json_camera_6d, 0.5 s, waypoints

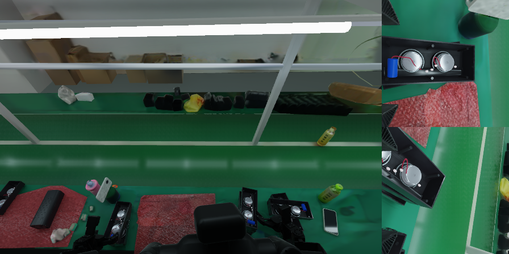R 410 448 982, -24 -16 96, 95 -22 20, 108. L -443 573 943, 7 23 97, 99 5 -9, 108. Camera 1246, -3 -69 -73
{"right": {"position": [0.410, 0.448, 0.982], "rotation": [-0.183, -0.961, -0.205, 0.954, -0.224, 0.199], "gripper": 0.108}, "left": {"position": [-0.443, 0.573, 0.943], "rotation": [0.072, -0.972, 0.225, 0.995, 0.053, -0.089], "gripper": 0.108}}

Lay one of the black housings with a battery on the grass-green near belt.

{"right": {"position": [0.410, 0.448, 0.982], "rotation": [-0.183, -0.961, -0.205, 0.954, -0.224, 0.199], "gripper": 0.108}, "left": {"position": [-0.445, 0.569, 0.993], "rotation": [0.085, -0.981, 0.175, 0.992, 0.067, -0.103], "gripper": 0.108}}
